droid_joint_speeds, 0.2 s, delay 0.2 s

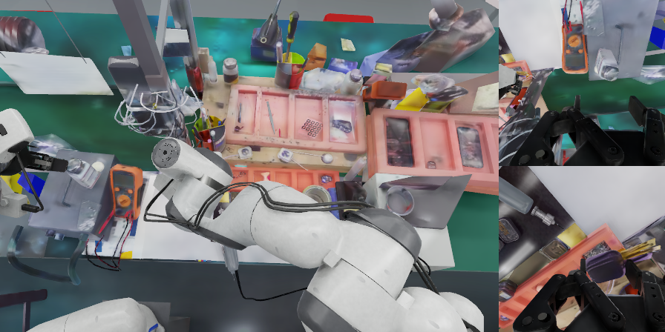R joints 64 35 -12 -98 -10 131 99, 440 168 104, 20 -14 -97, 63 78 2, 54. L joints 21 -45 4 -149 -9 119 37, 356 487 384, 31 -5 -95, 16 99 1, 67. Camera 74 35 1075, 39 0 -92, 4 -100 2

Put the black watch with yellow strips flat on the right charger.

[-0.28, -0.37, -0.14, -0.56, -0.18, 0.33, -0.45, 0.84, 0.00, 0.00, 0.00, 0.00, 0.00, 0.00, 0.00, 0.23]
